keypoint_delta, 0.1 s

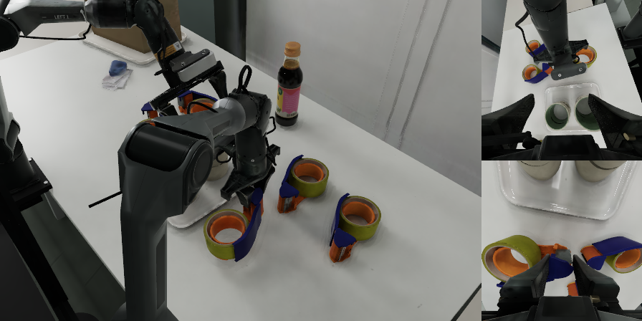R 25 653 590, 4 100 0, 64 -3 77, 40. L -73 524 690, 46 82 -34, -79 20 -58, 99. Camera 749, 0 69 73, 100 0 0

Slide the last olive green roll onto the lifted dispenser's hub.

R503501498523498527472501466 L500500500497501497504499502
